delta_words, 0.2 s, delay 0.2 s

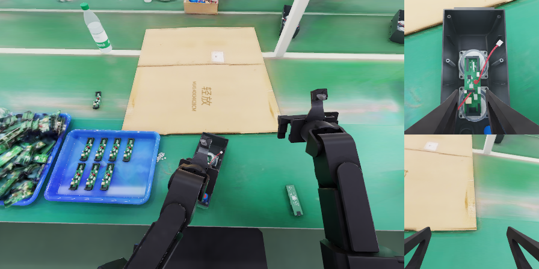R 282 436 308, 5 55 84, 99 -11 1, 99. L 1 521 180, 18 84 52, 95 0 -33, 35. Base. Camera 598, 0 87 50, 100 0 0

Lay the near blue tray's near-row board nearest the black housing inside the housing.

R right 0 tipaway 0 L left 24 up 60 near 9 tipaway 8 tipright 2 open 1 B500500500
